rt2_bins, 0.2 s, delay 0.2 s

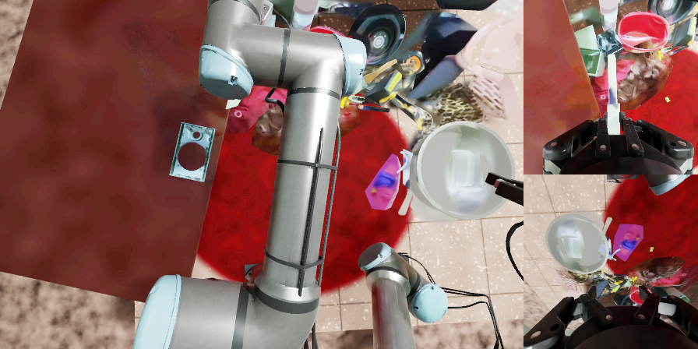R 372 -310 412, 47 0 -88, 0 100 0, 87. L 662 263 328, -1 1 -100, -54 -84 -1, 27. Camera 373 246 896, 6 -2 -100, -5 -100 1

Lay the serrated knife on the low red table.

0 128 128 128 128 128 128 1 128 135 132 128 128 138 255
